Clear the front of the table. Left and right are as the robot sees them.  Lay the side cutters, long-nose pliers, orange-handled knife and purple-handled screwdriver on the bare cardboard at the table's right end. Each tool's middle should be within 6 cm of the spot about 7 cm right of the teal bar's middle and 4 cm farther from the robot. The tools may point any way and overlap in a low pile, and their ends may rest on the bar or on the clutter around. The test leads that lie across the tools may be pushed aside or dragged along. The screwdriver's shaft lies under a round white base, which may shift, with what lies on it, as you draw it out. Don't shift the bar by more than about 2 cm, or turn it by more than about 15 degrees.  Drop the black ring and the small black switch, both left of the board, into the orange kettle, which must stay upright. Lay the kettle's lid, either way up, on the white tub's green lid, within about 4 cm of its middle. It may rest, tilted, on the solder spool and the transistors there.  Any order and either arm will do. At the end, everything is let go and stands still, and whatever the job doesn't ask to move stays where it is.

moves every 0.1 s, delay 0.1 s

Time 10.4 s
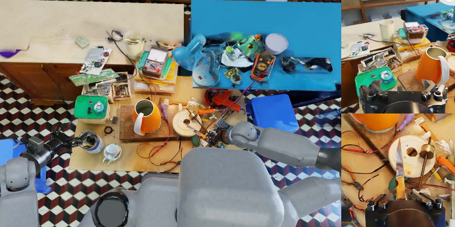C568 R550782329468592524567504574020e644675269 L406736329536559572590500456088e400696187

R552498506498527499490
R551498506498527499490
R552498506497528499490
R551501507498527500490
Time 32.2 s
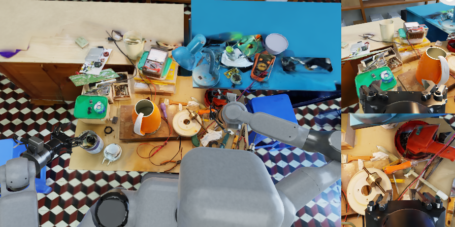C568 R549775357489595529599514493033e633678291 L406736329536559572590500456088e400696187

R444500532498492505500e468521539
R444500532498492504505e466526536
R443501531498492505505
R443502532498492505500
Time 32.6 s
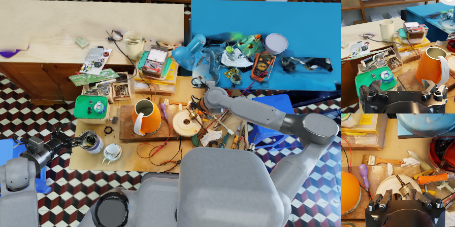C568 R525775368479595524598520506037e618684307 L406736329536559572590500456088e400696187

R445506532498493504500
R448517530498493504500e456526526
R452527528498493504500e456531521
R466539519497495504500
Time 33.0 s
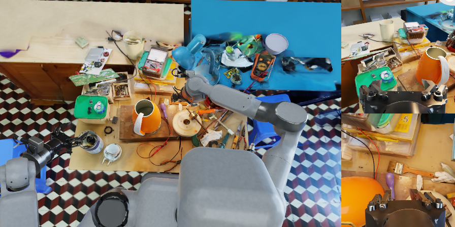C568 R505780375472594518596525515038e604689317 L406736329536559572590500456088e400696187

R500500500500500500500
R500500500500500500500
R499491509503498502500
R490504503
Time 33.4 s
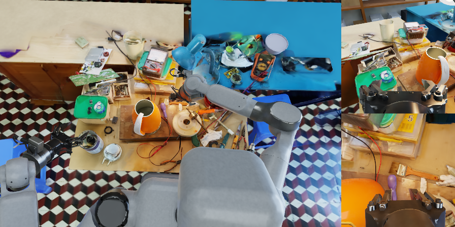C568 R501782379470594518594527519038e601692318 L406736329536559572590500456088e400696187

hold
hold
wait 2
R503498484500498500500
R506497469501496500500
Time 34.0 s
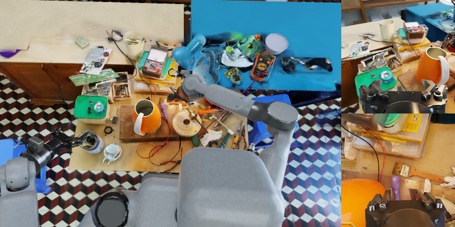C568 R502782378470594518594527519038e601693317 L406736329536559572590500456088e400696187

R508496455504485499500
R508497448506474499500
R509499445506471500500
R511501445505472500500e524464486
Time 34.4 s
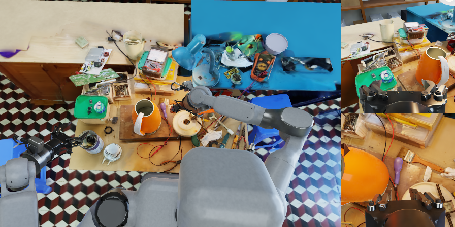C568 R507781359465592516585524547038e612689311 L406736329536559572590500456088e400696187

R513503445505472500500e518455488
R516503449507471499500
R517506447506472499500
R514505446505472500500e516481484
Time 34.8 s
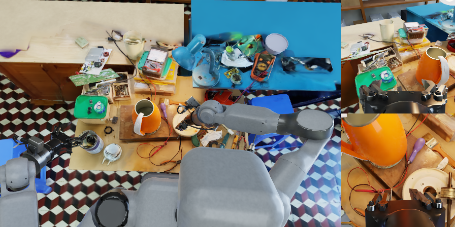C568 R513783339460591509559518579038e621678305 L406736329536559572590500456088e400696187

R514506447506472500500e513480486
R515507448506472500500
R512514448506472499500
R509519451506473500500
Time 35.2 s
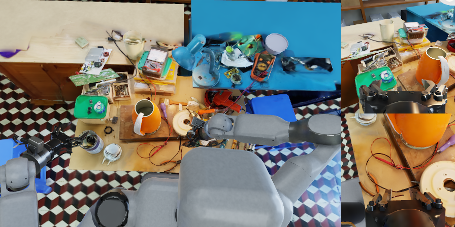C568 R519787319459591501522509597038e624672301 L406736329536559572590500456088e400696187

R503530458505473500500e484492515
R499538467505473499500e473497526
R498536480505477499500
R497531487503483500500
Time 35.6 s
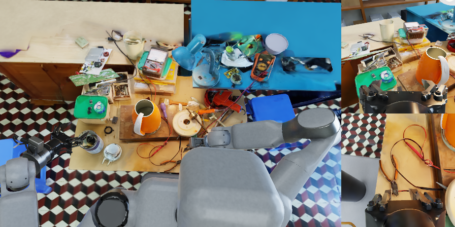C568 R519798307459591494488501599038e620671305 L406736329536559572590500456088e400696187

R499518495501492499500
R500506498
hold
hold
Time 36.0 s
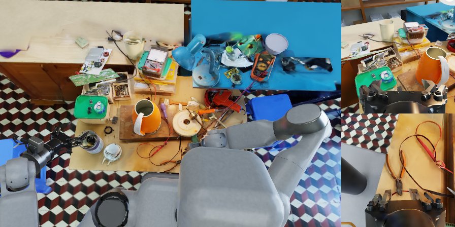C568 R519804305461591491478500598038e615674310 L406736329536559572590500456088e400696187

hold
R497507499500501500500
R495515498500503500500
R494519497500503500500
R493519498500502500500
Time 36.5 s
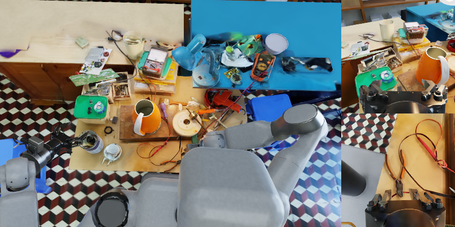C568 R517809304460591493481500598038e613678311 L406736329536559572590500456088e400696187

R493516499
R495514499
R497510500
R498507501
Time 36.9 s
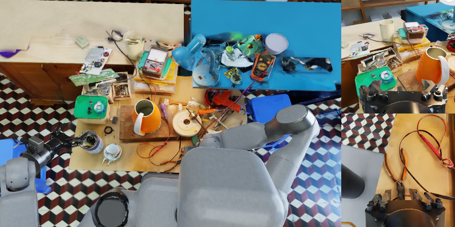C568 R515814303460592493481500598038e611682313 L406736329536559572590500456088e400696187

R499503501500501501463e493497504
R500502501500501500463e493495504
R503502499500500499472
R502501500500500500482
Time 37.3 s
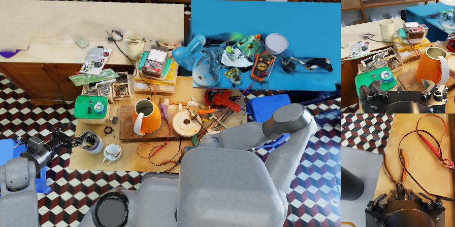C568 R514815303460591493482500598019e609682314 L406736329536559572590500456088e400696187

R502501500500500500482
R502501500500500499482
R502501500
R502501500
